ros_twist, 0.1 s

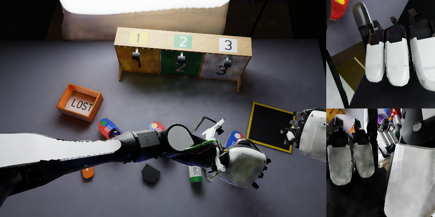R 358 -280 163, 0 0 -100, -38 -93 0, 47, tips 39 107 69, 43 35 75, 22 73 5, 37 71 -9, 48 71 -25. L 333 -128 63, -7 1 -100, -38 -93 1, 28, tips 45 -98 70, 44 -43 73, 22 -72 11, 34 -72 -3, 47 -70 -18. Camera 173 51 726, 40 1 -92, 2 -100 0

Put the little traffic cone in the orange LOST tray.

right_twist: {linear: {x: 0.000, y: 0.000, z: 0.000}, angular: {x: 0.00, y: 0.00, z: 0.00}}
right_gripper: {position: 0.044}
right_thumb: {thumb_x: 0.000, thumb_y: 0.000, thumb_z: 0.000}
right_index: {index_x: 0.000, index_y: 0.000, index_z: 0.000}
right_middle: {middle_x: 0.000, middle_y: 0.000, middle_z: 0.000}
right_ring: {ring_x: 0.000, ring_y: 0.000, ring_z: 0.000}
right_little: {little_x: 0.000, little_y: 0.000, little_z: 0.000}
left_twist: {linear: {x: 0.001, y: 0.002, z: -0.004}, angular: {x: 0.02, y: -0.06, z: -0.06}}
left_gripper: {position: 0.000}
left_thumb: {thumb_x: 0.002, thumb_y: 0.058, thumb_z: -0.016}
left_index: {index_x: 0.000, index_y: -0.050, index_z: -0.017}
left_middle: {middle_x: 0.000, middle_y: 0.000, middle_z: 0.000}
left_ring: {ring_x: 0.000, ring_y: 0.000, ring_z: 0.000}
left_little: {little_x: 0.000, little_y: 0.000, little_z: 0.000}
